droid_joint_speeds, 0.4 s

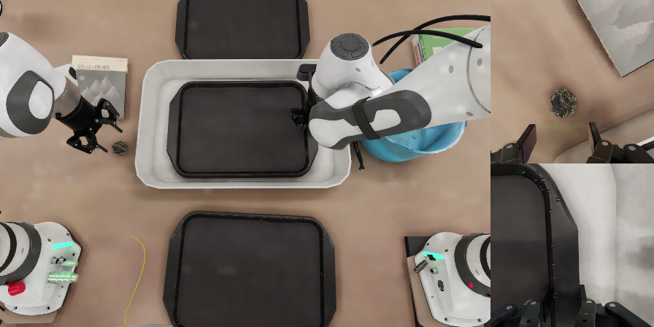R joints 52 21 -8 -135 9 155 37, 364 -178 27, -1 -1 -100, 3 -100 1, 35. L joints -32 -6 8 -165 -30 154 -55, 293 374 75, -12 -21 -97, 87 -48 0, 62. Camera 1 3 860, 28 1 -96, 2 -100 0

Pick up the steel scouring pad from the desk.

[0.00, 0.00, 0.00, 0.00, 0.00, 0.00, 0.00, 1.00, -0.09, 0.21, -0.02, 0.04, -0.33, 0.15, 0.24, 0.29]
